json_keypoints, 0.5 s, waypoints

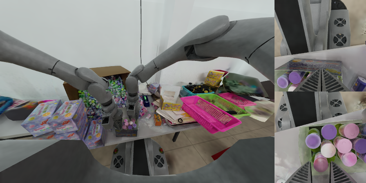R 182 47 103, 4 0 -100, 9 100 1, 37. L 91 135 114, 6 -17 -98, -1 99 -17, 0. Base. Camera -241 24 603, 86 -1 -50, -1 -100 0
{"right": {"points": [176.8, 47.0, 223.4, 179.1, 18.6, 103.3, 184.0, 75.8, 103.6]}, "left": {"points": [84.1, 155.6, 232.1, 91.2, 145.1, 112.3, 91.4, 125.4, 115.7]}, "base": [0.0, 0.0, 0.000]}

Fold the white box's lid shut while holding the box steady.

{"right": {"points": [177.9, 48.5, 217.5, 180.2, 20.3, 97.3, 185.2, 78.5, 98.0]}, "left": {"points": [84.1, 155.4, 232.3, 91.4, 145.0, 112.6, 91.6, 125.3, 116.0]}, "base": [-0.1, 0.0, 0.000]}
